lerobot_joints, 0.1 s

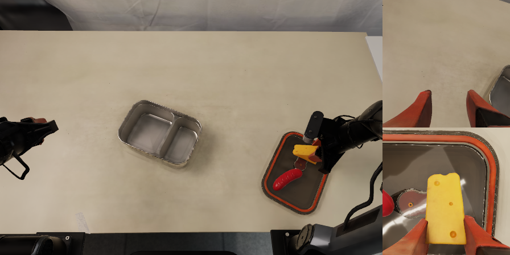R joints -27 102 -46 17 43 -103, 250 -381 45, 7 19 -98, 88 -48 -3, 32. L joints 2 46 -39 0 45 -17, 233 290 246, 69 1 -72, 21 -96 19, 33. Camera -16 -34 738, 45 0 -90, -1 -100 0
{"right_j1.pos": -27.0, "right_j2.pos": 101.7, "right_j3.pos": -45.9, "right_j4.pos": 17.2, "right_j5.pos": 42.9, "right_j6.pos": -102.8, "right_grip.pos": 31, "left_j1.pos": 2.2, "left_j2.pos": 46.3, "left_j3.pos": -38.7, "left_j4.pos": -0.4, "left_j5.pos": 44.5, "left_j6.pos": -16.9, "left_grip.pos": 32}

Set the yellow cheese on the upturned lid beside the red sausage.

{"right_j1.pos": -26.7, "right_j2.pos": 103.0, "right_j3.pos": -45.2, "right_j4.pos": 19.6, "right_j5.pos": 39.7, "right_j6.pos": -104.1, "right_grip.pos": 0, "left_j1.pos": 2.2, "left_j2.pos": 46.3, "left_j3.pos": -38.7, "left_j4.pos": -0.4, "left_j5.pos": 44.5, "left_j6.pos": -16.9, "left_grip.pos": 33}
